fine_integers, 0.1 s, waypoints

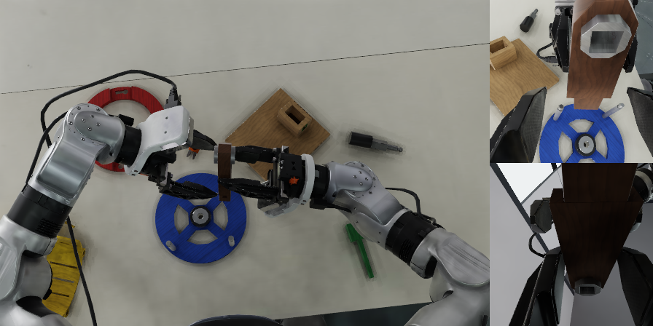R 285 6 162, 15 96 24, -97 9 24, 35. L 286 27 149, -19 -84 -50, -97 8 23, 63. Camera 87 -5 919, 26 -2 -97, -6 -100 0
28545,568,16204,-8084,12265,13892,3547,28612,2704,14851,15670,-14939,6440,6284

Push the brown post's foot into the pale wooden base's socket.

28603,553,16178,-8054,12315,13816,0,28031,1356,13929,15639,-14873,6340,6170
